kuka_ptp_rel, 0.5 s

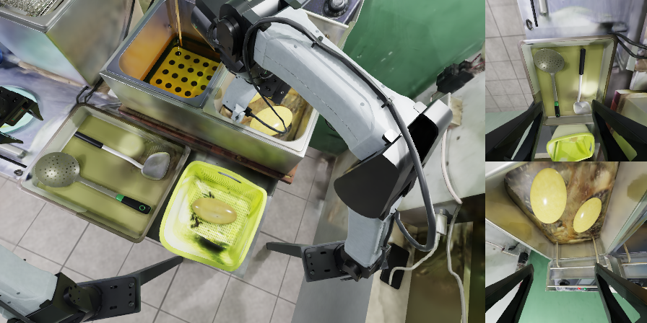R joints 33 123 121 -83 34 -103, 413 -145 370, 38 -42 -82, 72 69 -2, 89. L joints 18 128 108 -69 -2 -39, 413 441 245, 0 3 -100, 84 -55 -1, 68. Camera 88 -12 801, 30 -11 -95, -14 -99 7

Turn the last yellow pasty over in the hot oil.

END
